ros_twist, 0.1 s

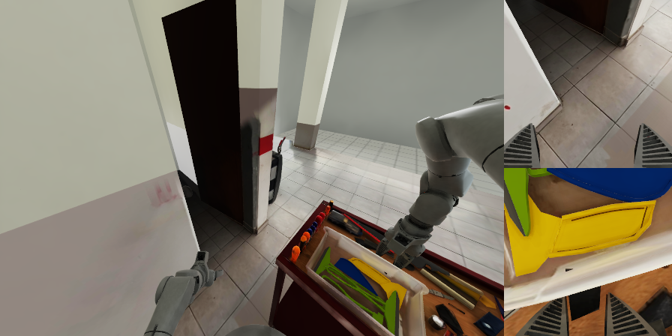R 388 -540 21, 0 0 -100, 88 47 0, 46. L 447 236 -181, 51 0 -86, 1 -100 0, 119. Base. Camera 53 25 662, 87 -1 -50, -1 -100 0

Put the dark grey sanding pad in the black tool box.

right_twist: {linear: {x: -0.007, y: -0.006, z: -0.006}, angular: {x: 0.00, y: 0.00, z: 0.00}}
right_gripper: {position: 0.045}
left_twist: {linear: {x: 0.000, y: 0.000, z: 0.000}, angular: {x: 0.00, y: 0.00, z: 0.00}}
left_gripper: {position: 0.119}
cmd_vel: {linear: {x: 0.000, y: 0.000}, angular: {z: 0.00}}
